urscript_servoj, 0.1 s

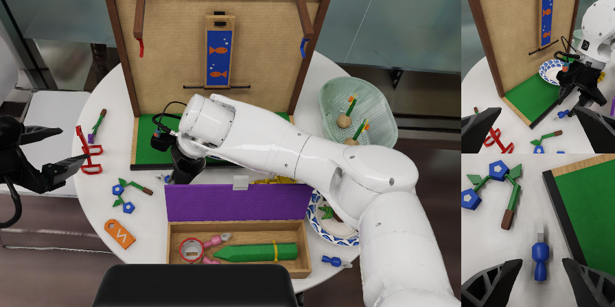R joints -23 -73 3 -72 41 53 29, 453 60 39, 14 39 -91, 96 -29 2, 37. L joints 71 20 -45 -123 -84 -4 -15, 401 232 255, 64 -61 -47, -69 -73 0, 70. Camera 3 -3 847, 53 -8 -84, -6 -100 6
servoj([-0.4066, -1.2697, 0.0528, -1.2599, 0.7232, 0.9206, 0.4976]) # right
rq_move(119) # right
servoj([1.2479, 0.3567, -0.7899, -2.1541, -1.4665, -0.0634, -0.2568]) # left
rq_move(1) # left

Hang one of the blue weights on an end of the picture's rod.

servoj([-0.3768, -1.2978, -0.0206, -1.2199, 0.8039, 0.8786, 0.4551]) # right
rq_move(124) # right
rq_move(0) # left
